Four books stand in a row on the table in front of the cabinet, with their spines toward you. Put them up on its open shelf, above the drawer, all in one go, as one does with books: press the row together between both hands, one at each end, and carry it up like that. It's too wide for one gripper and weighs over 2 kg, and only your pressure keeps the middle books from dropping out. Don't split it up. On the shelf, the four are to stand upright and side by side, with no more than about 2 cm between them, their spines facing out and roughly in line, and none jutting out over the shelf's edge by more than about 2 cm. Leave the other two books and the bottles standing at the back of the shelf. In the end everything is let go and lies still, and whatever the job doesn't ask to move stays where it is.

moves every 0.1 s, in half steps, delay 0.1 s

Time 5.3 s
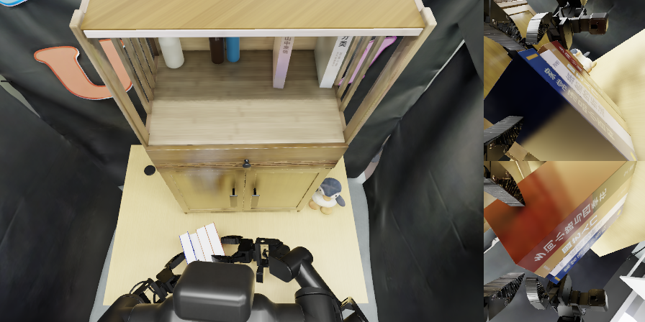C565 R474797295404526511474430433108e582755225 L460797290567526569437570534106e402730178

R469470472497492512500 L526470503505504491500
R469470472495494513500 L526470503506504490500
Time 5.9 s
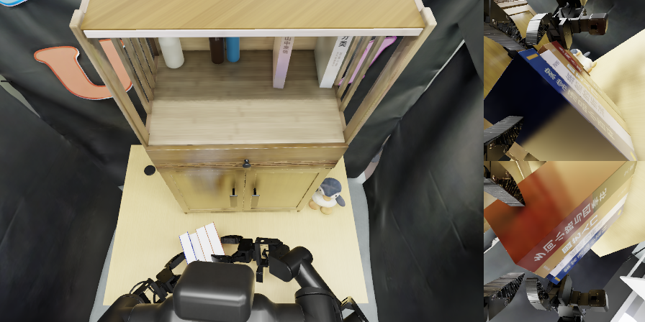C565 R474797296404526511474431433108e582756225 L460797290567526570437570534106e402730178

R470470470495492513500 L526470503505504491500
R470470470496492511500 L526472503505504491500
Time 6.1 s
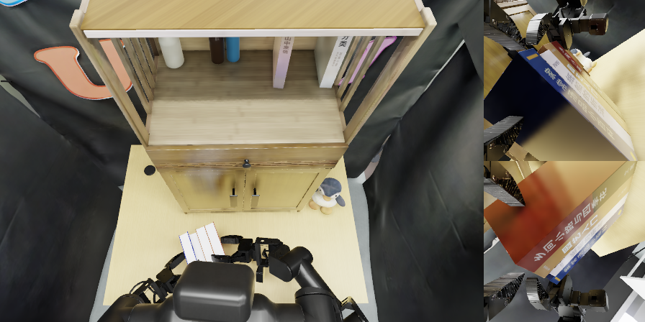C565 R474797296404526511474430433108e582756225 L460797290567526569437570534106e402730178

R470470470496494511500 L526472503505504491500
R470470470497494512500 L526470503505504491500
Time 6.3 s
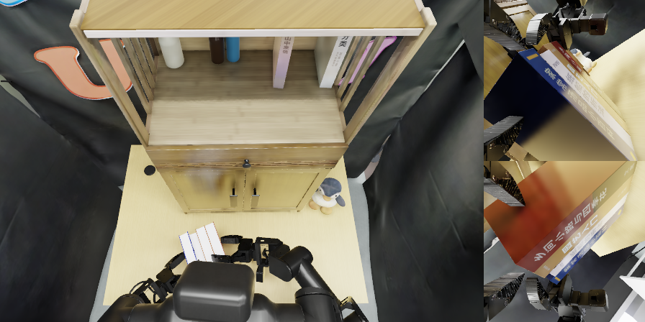C565 R474797296404526510474431433108e582756225 L460797290567526569437570534106e402730178

R470470470495494513500 L526470503505504491500
R470470470495492513500 L526472503505504491500
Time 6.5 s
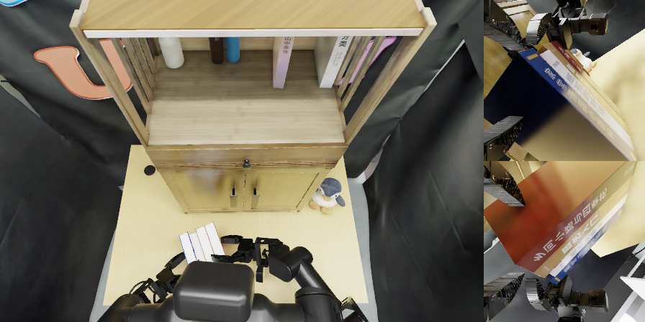C565 R474797296404526511474431433108e582756225 L460797290567526569437570534106e402730178

R470470470495492513500 L526472503505504491500
R470470470494492511500 L526470503505504491500
